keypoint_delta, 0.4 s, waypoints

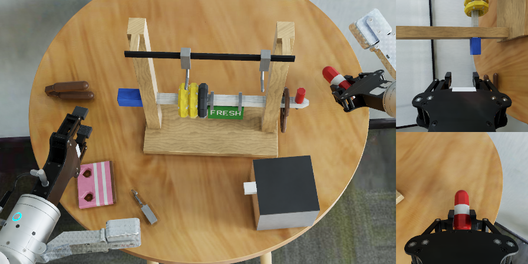R 229 842 507, -37 71 60, 82 -6 57, 22. L -188 737 381, 26 17 95, -4 99 -16, 36. Camera 877, -2 89 45, 100 2 0

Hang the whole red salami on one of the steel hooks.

R500439463516515489469493492 L500500500500505499501496501
